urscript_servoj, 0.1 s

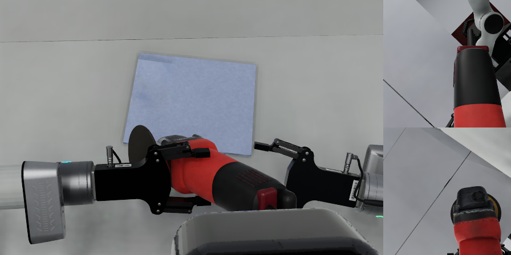R joints 18 116 -70 -36 -75 -99 200, 304 -48 234, 21 98 7, -76 21 -61, 63. L joints -38 -83 165 53 164 -75 -170, 288 33 256, 5 -100 -5, -70 0 -72, 60. Camera -22 52 922, 50 -1 -87, -3 -100 0
servoj([0.3192, 2.0285, -1.2160, -0.6290, -1.3058, -1.7323, 3.4863]) # right
rq_move(0) # right
servoj([-0.6591, -1.4547, 2.8854, 0.9181, 2.8637, -1.3176, -2.9623]) # left
rq_move(13) # left

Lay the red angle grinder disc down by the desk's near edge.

servoj([0.2669, 2.0679, -1.2239, -0.7031, -1.3150, -1.7033, 3.4940]) # right
rq_move(180) # left
